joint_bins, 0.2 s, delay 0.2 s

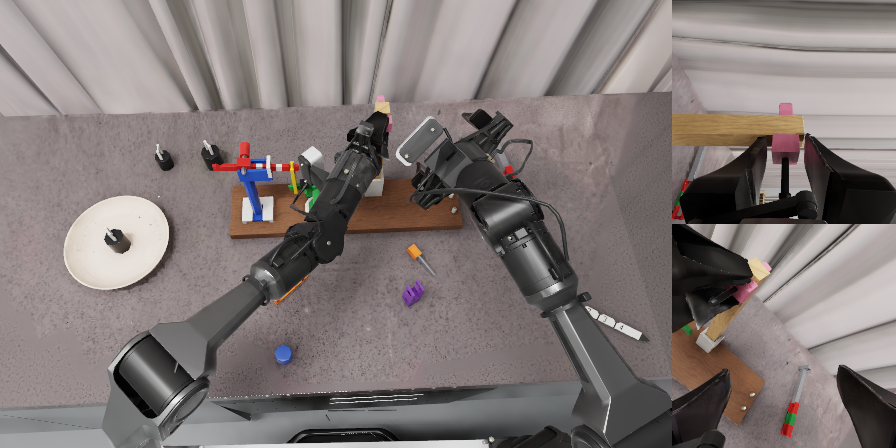R joints 27 85 -92 -23 48 -18, 421 -165 274, 83 7 -55, 45 -66 60, 90. L joints -42 108 -90 -45 -21 -48, 471 -75 252, 88 -48 0, 1 0 100, 32. Camera 2 9 852, 45 -1 -89, -3 -100 0

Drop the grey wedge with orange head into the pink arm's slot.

127 127 133 133 129 126 127 128 126 132 131 126 125 83
